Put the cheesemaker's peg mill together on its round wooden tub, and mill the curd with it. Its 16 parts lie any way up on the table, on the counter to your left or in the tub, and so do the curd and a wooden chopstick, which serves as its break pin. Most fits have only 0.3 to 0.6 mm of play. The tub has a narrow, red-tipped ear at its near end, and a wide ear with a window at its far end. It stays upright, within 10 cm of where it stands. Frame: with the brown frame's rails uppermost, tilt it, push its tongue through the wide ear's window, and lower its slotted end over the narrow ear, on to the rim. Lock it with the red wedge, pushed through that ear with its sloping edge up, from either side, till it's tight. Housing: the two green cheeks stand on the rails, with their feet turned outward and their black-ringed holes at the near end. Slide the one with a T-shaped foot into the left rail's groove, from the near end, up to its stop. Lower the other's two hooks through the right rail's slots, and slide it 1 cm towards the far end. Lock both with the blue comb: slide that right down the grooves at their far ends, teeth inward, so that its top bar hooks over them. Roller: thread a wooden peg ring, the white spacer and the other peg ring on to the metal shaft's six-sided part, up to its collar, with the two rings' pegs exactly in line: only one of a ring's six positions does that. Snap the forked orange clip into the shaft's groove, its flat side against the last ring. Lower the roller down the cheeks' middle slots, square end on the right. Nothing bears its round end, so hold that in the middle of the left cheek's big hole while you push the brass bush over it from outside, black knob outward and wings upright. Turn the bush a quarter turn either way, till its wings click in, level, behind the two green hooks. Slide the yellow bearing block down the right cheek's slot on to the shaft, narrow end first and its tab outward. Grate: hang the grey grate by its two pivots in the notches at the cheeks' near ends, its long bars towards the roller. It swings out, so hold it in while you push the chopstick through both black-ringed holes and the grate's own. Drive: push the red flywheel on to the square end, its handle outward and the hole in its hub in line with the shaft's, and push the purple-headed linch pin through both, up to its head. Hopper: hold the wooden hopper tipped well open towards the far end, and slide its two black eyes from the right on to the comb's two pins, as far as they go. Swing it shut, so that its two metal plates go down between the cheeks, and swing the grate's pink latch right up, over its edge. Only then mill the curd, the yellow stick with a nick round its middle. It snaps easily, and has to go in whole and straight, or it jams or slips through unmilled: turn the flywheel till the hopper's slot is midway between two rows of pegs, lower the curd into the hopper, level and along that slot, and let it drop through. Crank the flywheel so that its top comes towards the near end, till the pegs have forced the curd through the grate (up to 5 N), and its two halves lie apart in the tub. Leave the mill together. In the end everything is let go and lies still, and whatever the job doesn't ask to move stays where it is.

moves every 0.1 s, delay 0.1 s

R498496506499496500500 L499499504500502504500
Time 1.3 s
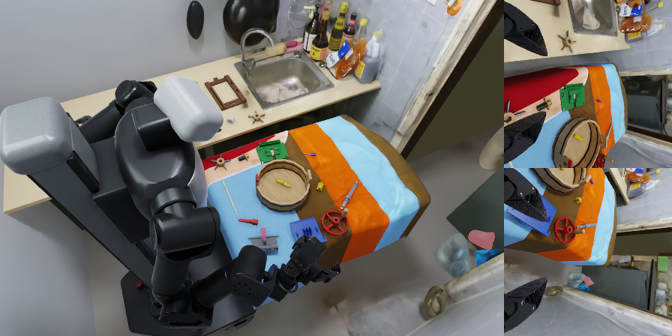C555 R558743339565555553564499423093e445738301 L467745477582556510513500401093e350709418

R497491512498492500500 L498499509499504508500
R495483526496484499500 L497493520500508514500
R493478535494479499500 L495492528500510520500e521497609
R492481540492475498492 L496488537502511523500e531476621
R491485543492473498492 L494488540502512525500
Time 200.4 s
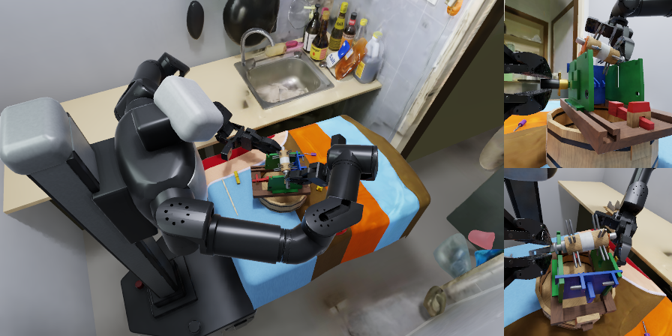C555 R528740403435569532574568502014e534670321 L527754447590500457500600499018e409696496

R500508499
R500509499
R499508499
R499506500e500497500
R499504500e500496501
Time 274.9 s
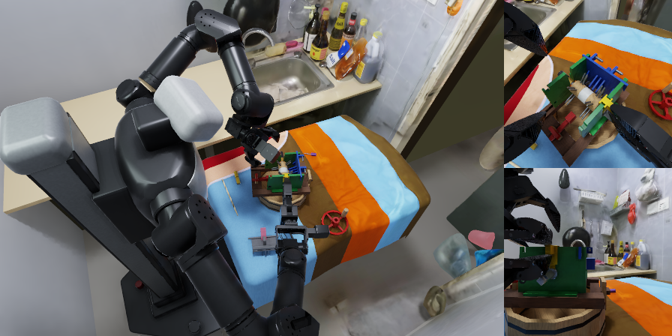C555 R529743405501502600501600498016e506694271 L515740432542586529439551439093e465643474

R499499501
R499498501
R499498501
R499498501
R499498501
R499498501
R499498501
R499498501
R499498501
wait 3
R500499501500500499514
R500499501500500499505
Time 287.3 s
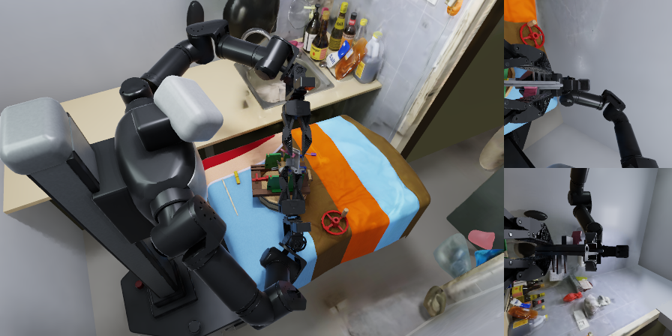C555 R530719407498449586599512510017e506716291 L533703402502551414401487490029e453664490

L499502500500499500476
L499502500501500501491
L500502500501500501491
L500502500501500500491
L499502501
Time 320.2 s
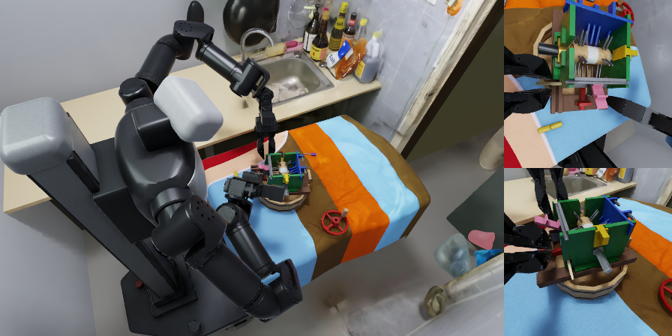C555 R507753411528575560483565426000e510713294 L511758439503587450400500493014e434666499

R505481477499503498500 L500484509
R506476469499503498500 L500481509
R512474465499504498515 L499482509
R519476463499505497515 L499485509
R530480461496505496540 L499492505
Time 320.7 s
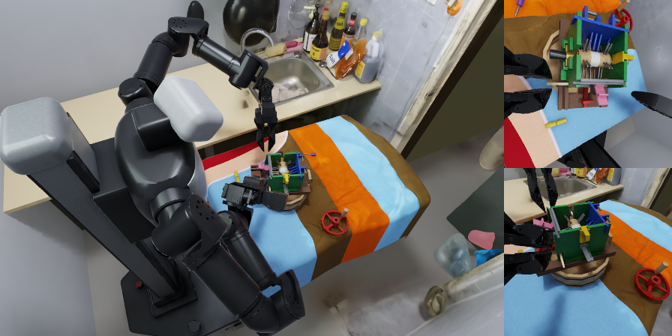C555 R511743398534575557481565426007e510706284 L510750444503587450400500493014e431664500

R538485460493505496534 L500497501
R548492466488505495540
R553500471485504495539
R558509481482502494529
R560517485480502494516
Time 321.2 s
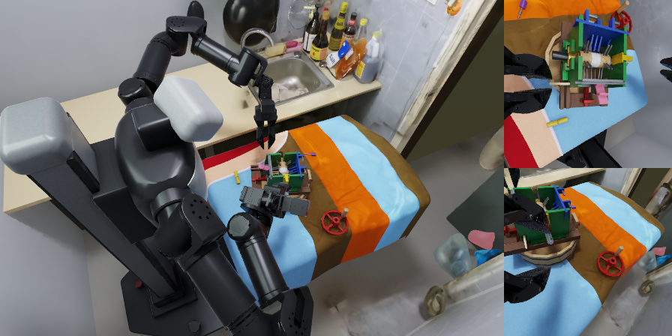C555 R531741380541583538480549415063e511689273 L510749445503587450400500493014e430664500

R557524494480501495505
R554528498479500496500e527496536
R549531503480499498500e528495541
R547531505482499497500
R540531507485499497500
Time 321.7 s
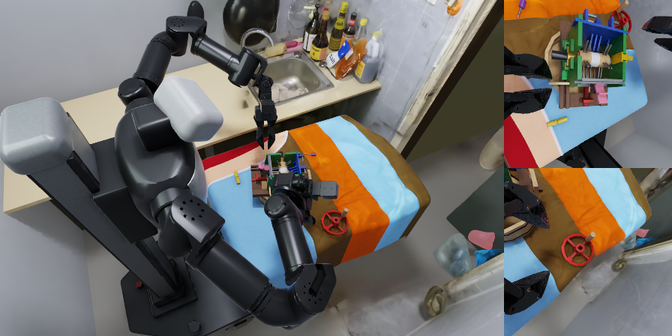C555 R555753378546588510483520403073e521688286 L510749445503587450400500493014e430664500

R534531508487499498500
R525523506490500499500e513494532
R518517504493500499500e511490525
R511507502496500499500
R504503499
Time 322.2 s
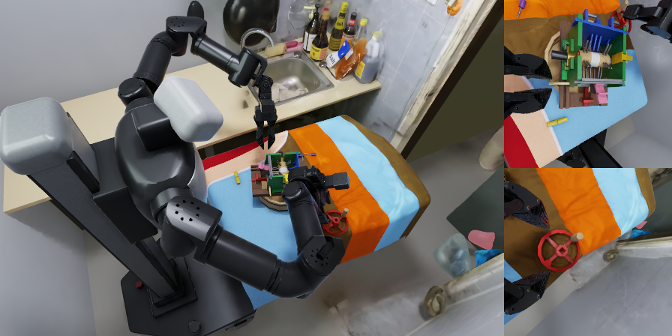C555 R571766382549587493485500401073e528687303 L510749445503587450400500493014e430664500

hold
hold
hold
R504507498500500500486
R508513498500500500486
R510519496499500500478
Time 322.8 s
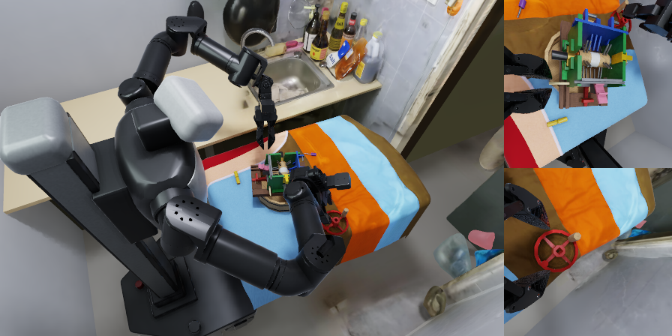C555 R573768381549587492485500401067e529687304 L510749445503587450400500493014e430664500

R510522497499500500485
R510520497500500500490e502498507
R508518497e503496507
R508513497
R507512498
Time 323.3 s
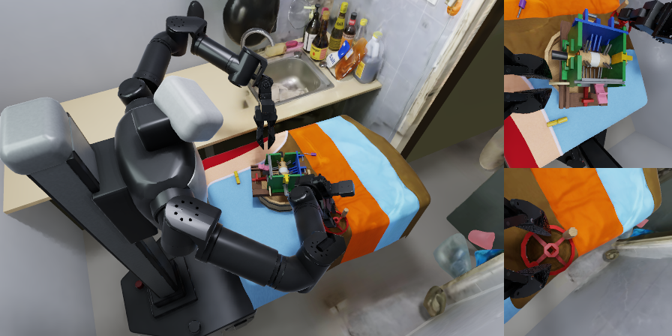C555 R577777380549587493485500401049e529688307 L510749445503587450400500493014e430664500

R505510499
R503510498
R501506499
R499504499
R498502500500500500460
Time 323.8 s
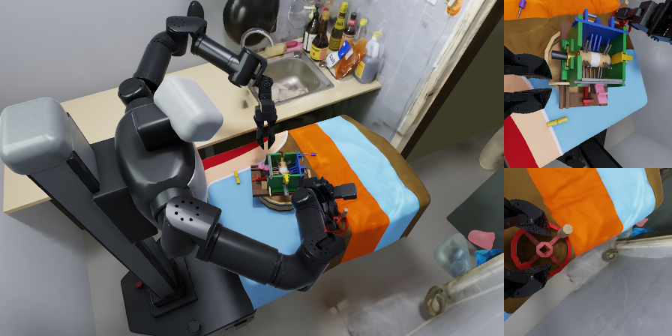C555 R580780380550586492485500401049e529689308 L510749445503587450400500493014e430664500

R498502500500500500460
R499501500500500500460
R499501501500500500475
R499501501500500500475
R499501500500500500475
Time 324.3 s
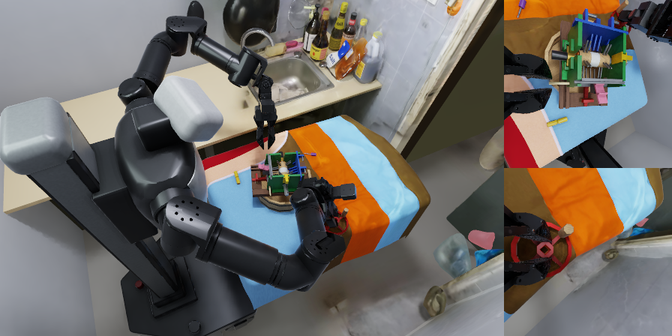C555 R580780380550586492485500401026e529689308 L510749445503587450400500493014e430663500

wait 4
R499495500 L503494496502500500500
R499489500 L506488492505500501500
R498476501 L510483486506501500516
R498466503501501500490 L511483484507502501516
R490470505508506506490 L512484483508502501528
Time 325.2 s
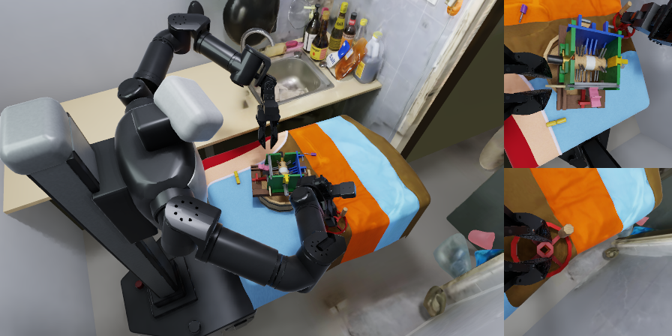C555 R578775379549587491484499401026e529687306 L513745442502590456400499493021e435660498

R484478505514511511490e499486481 L512485481509502501521
R481485502517514514490e496490477 L513487480509502501540
R479487503518514514490 L514489479509502501537
R479488502518515514490 L516491477511502502540
R477490502518514515490 L518493476512501502529
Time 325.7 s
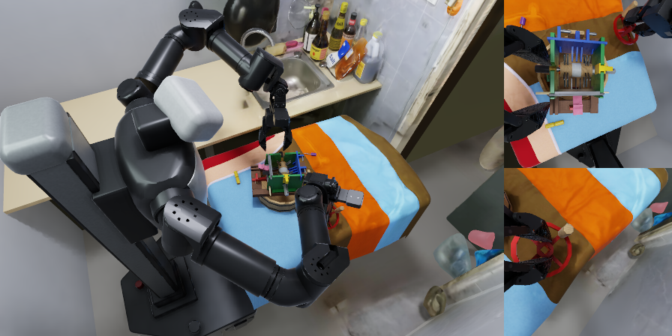C555 R568768380528596507461517409026e527683296 L519739433498596472400497494070e450652490

R478490503519515516490 L519497473512502502517
R478490502518515516490 L519501474513502502508
R478490502518515515490 L515505478510502502500
R478490501518515515490e474523472 L512507482508501501500
R478490500518515515490e462546474 L506505492504500501500
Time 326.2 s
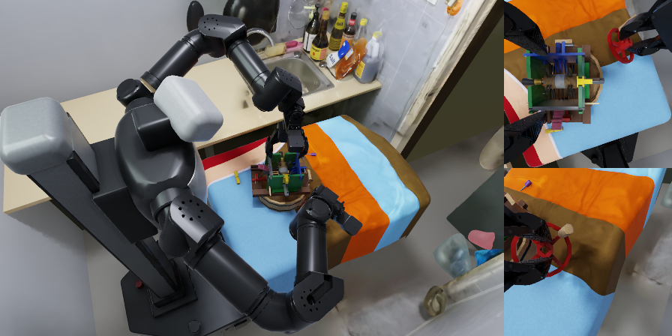C555 R555764381505594534433528431026e518687282 L527739422495600492400494495093e468646473

R476492501518516517490 L501503496
R475492500519517518490e445561485 L500502501
R474492499520517518490e438561491
R476492497520518518490e434556496
R478494496518517517490
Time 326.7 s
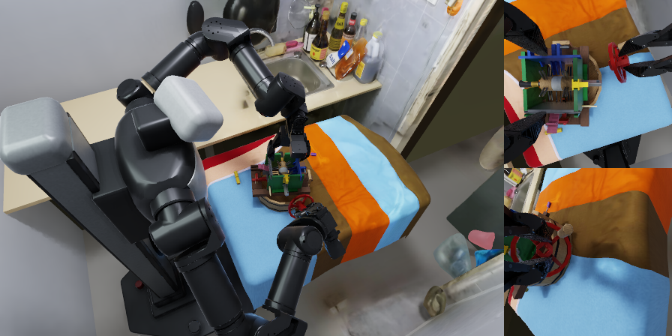C555 R543760383492579561412523459026e496711276 L528740420494600494400494496093e471646469

R480493498517515515490
R480492499516514514490e438537518
R482493500515513513490e442532523
R485494501514512512490
R491498505509508508490
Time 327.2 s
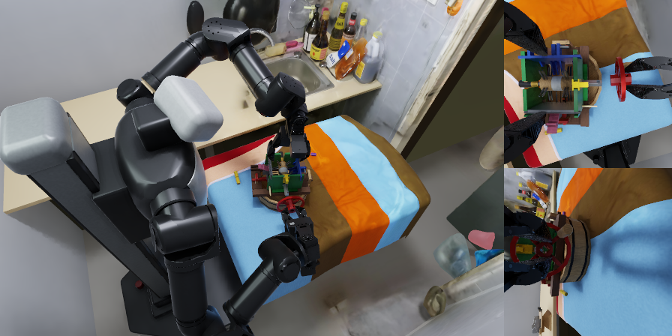C555 R532757383492556583401505487026e468730282 L528740420494600494400494496093e471647469

R495502509504505504490e480514523
R498501507e489511519
R500497504 Le500505502
R502498500 Le500505502
R502498500
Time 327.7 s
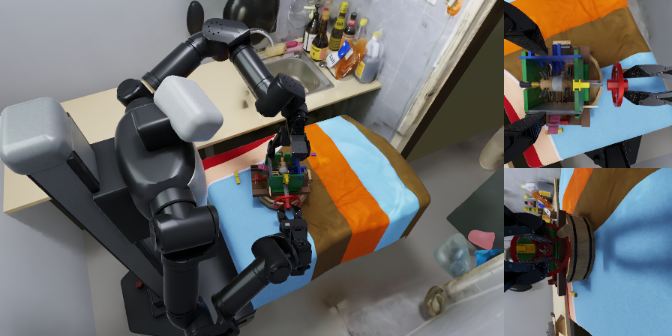C555 R529757385494550586400500493026e459734288 L528740421494600494400494496093e471647470

R502498500 L500499498
R502498500
R502498500
R501498500
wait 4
R501500503
R501500506
R501500508e497508517
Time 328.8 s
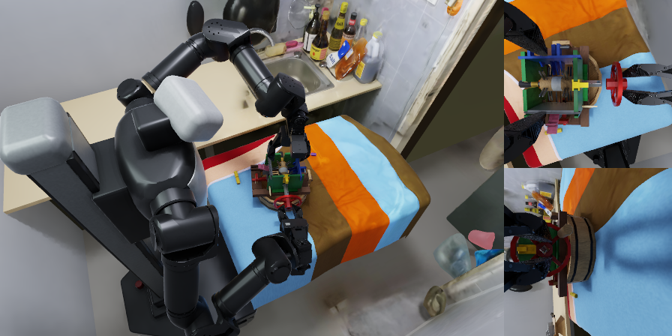C555 R530757386494550586400501493026e459734289 L528740420494600494400494496093e471648470

R500500507e495509519
R500499506
R500500504
R499501504
R500501504
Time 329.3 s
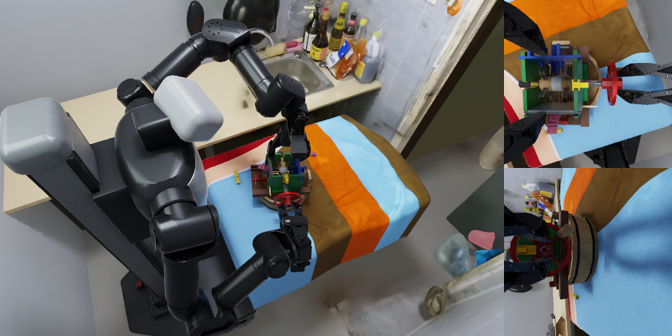C555 R530757388494550586400501493026e459737294 L528740420494600494400494496093e471648470

R500500504
R500500504
R500500505
R500500505
R500500503
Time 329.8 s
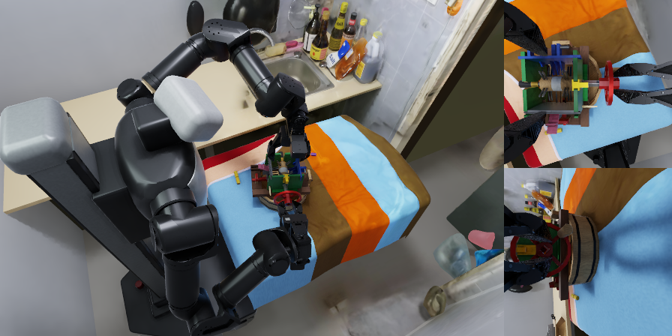C555 R530757390494550586400500493026e460737294 L528740420494600494400494496093e471648470

hold
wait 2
R499500506499500500508
R499500511
R499499514
R499500513
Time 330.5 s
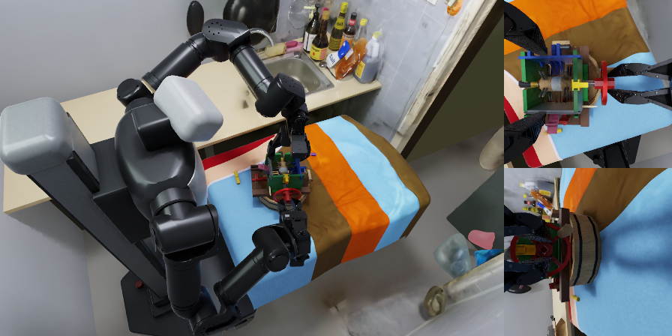C555 R530757393494551586400500493026e461737296 L528740420494600494400494496093e471648470

R499500510
R499500508
R500500506
R500500506
R500500506
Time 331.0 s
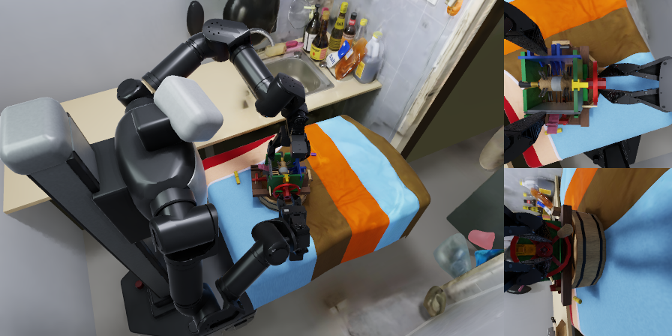C555 R529757397494551586400500493026e462738298 L528740420494600494400494496093e471648470

R499500506
R499500505
R500500504
hold
hold
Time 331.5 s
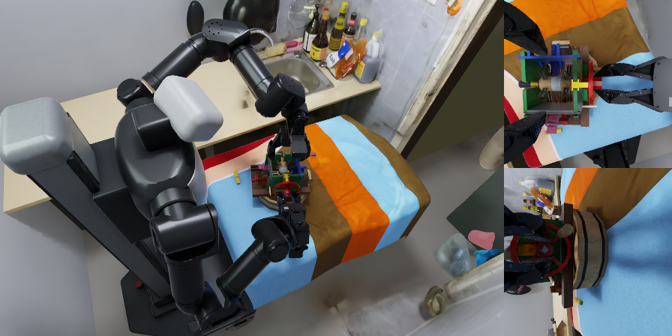C555 R529757399494551586400500493026e463738299 L528740420494600494400494496093e471648470

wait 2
R500499501501500495500
R500499501501500491500
R500500500501500484500
R500499500502500478500
R499499500502500475500
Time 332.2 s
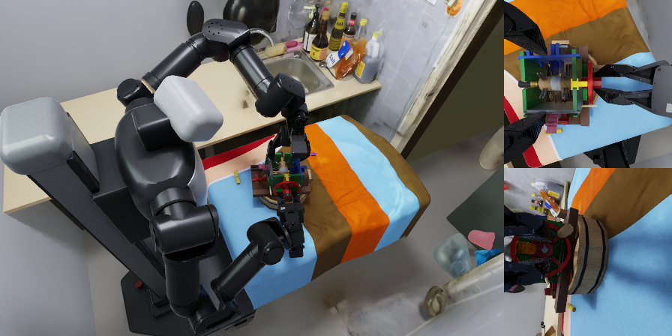C555 R530757400503550587402518493026e458737296 L528740420494600494400494496093e471648470

R499499499502500474500
R498499499502500474500
R498500499501500474500
R498501499501500474500
R498501500501499474500e493488481
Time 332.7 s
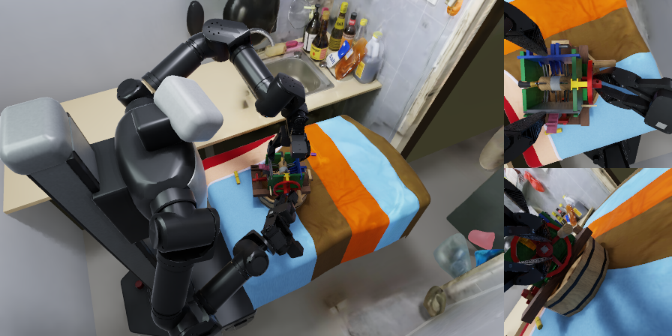C555 R531755400527540588423563495026e447733287 L528740420494600494400494496093e471648470

R497501500501499474500e496489483
R497501500502499474500
R497501500502499475500
R497501500501500477500
R497501500501500484500
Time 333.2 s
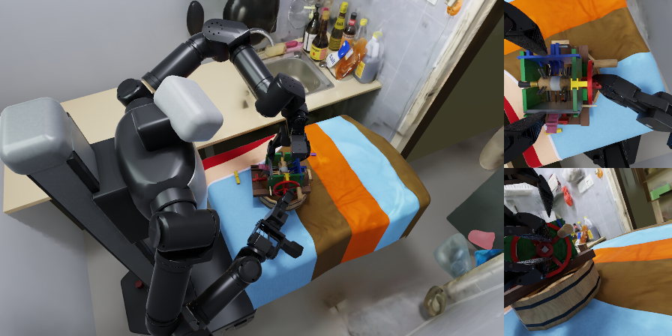C555 R532754400541520589462592497026e445729281 L528740420494600494400494496093e471648470

R497502500501500490500
R497502500500499495500
R497502500
R498501500
R498501500
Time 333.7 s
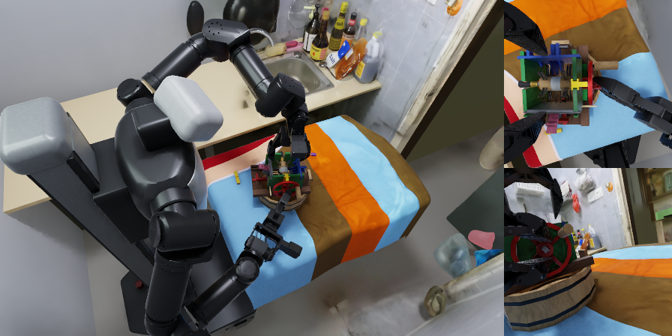C555 R532754400543514589474597498026e445729281 L528740420494600494400494496093e471648470

R498500500
R498500500
R498500500
R498500500
R498500500
R498500501
R498500501
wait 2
R498500501500500500514
R498500500500500500509
R500500500500500500506
R502502499
R503502499
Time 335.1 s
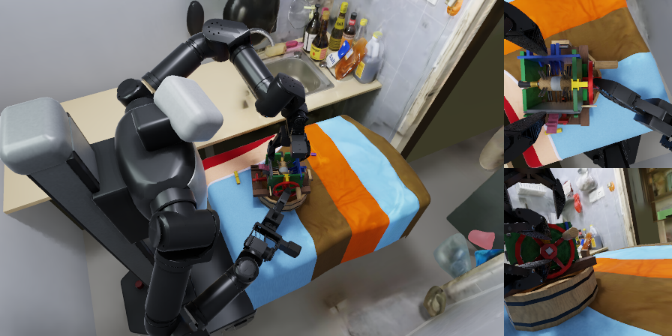C555 R531754400542513590475597498035e444728281 L528740420494600494400494496093e471648470

R503502499
R503502499
R502502498
R502502498
R502501499
R502501499
R502501499
R502501499
R502501499
R502501499
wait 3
R498500495 L502497505497498499500
R496499490 L504495509493496498500
R492498483 L509492517486493497491
R490497479 L512490522481492496491
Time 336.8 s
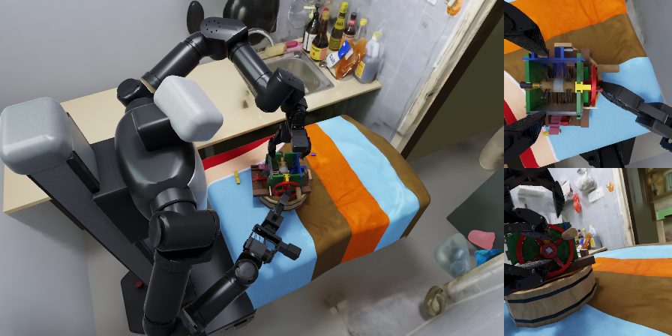C555 R530754397543514589475597498035e444727278 L529739423496599487400495493092e467650475

R493499471498498497500 L516490530478488494484
R498500465495496494500 L516492531477486492488
R505502461493494491500 L516498532478483492484
R507502462493492490500 L515502531480482493489
R509504469493494492500 L514509530482481493484
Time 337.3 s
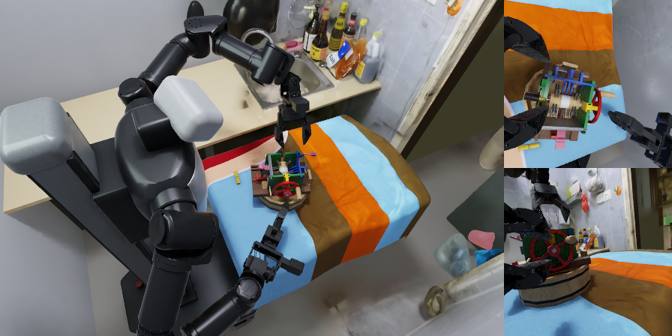C555 R529752382537515592484598491035e445717267 L537735436514586452404500472073e449661492

R507504477495496494500 L514513529484480493488
R502502489498498497500 L512520528487480495484
R501502495 L512523526488479495488
R498501500 L512529526490478496492
L511534527491478496500
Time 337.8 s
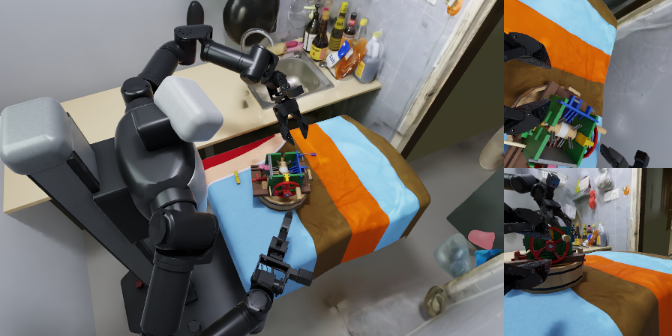C555 R531753375534517592492598485035e450712262 L545743449544569443420500439052e436673498

L510537525492478497500
L508539525494478498500
L508539523496479498500
L508539521496479498500
L508540520497480499500
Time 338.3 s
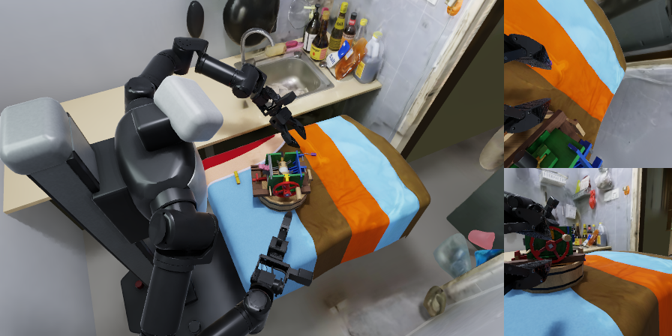C555 R531754375534517592492598485035e449712262 L551761461568560458450496414051e430684498

L507540518498481500500
L506530514499485500500
L504522510500489500500
L503510506500495499500
L501504501
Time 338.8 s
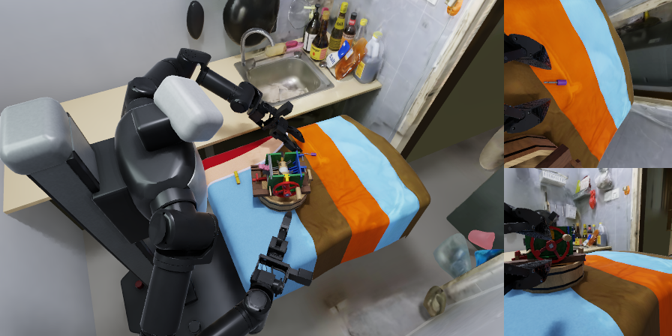C555 R531754375534517592492598485035e449712262 L554776469577559476474495403051e431692495

hold
hold
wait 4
L506504499500499500491
L511508498500499500491
L517512495500499500488
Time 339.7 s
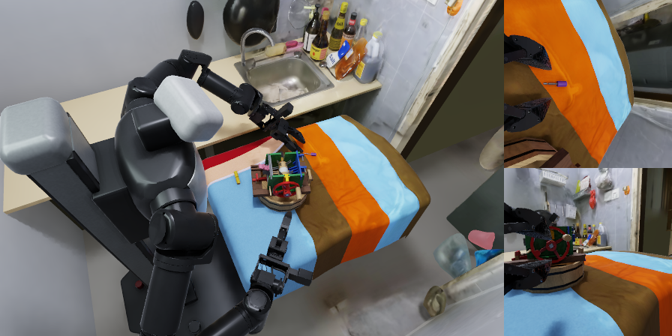C555 R531754375534517592492598485035e449712262 L556778469578558477475495403047e433693494

L519515495500499500492
L517513494499500500495
L513511496
L512508498
L511508497
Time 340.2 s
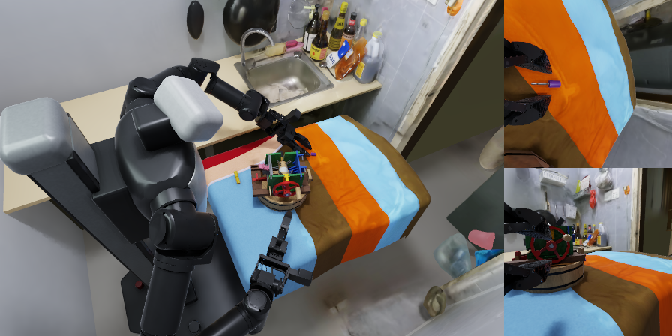C555 R531754375534517592492598485035e449712262 L563783467578558477476494403037e440698490

L509506497
L506505498
L503502500
L501501500
L501500501500500500463
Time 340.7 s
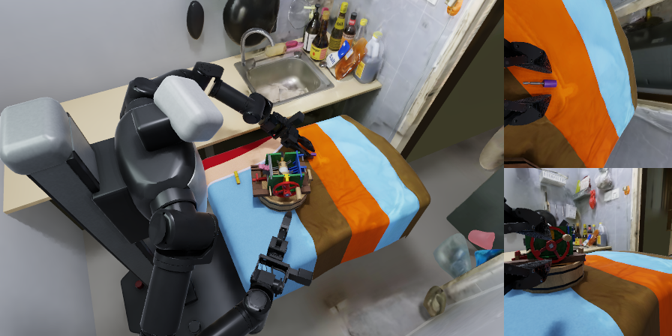C555 R531754375534517592492598485035e449712262 L567786466578558477476494403037e444700487

L500500500500500500463
L500500499500500500472
L499500499500500501488
L499500499500500501488
L500500500500500500488
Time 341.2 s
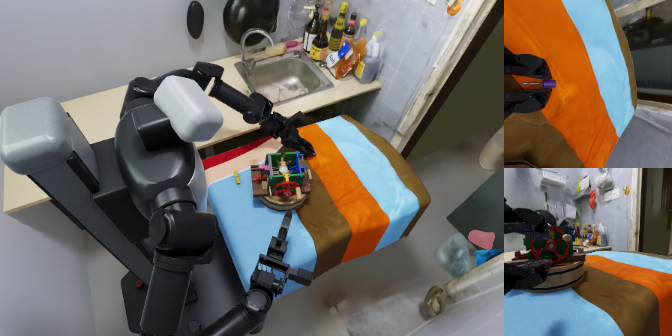C555 R531754375534517592492598485035e449712262 L567786466578558477476494403013e444700487

L500500500
hold
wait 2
R501498500498498496500 L499495501
R502496501497497492500 L499489500
R505490502495495485500 L497477501
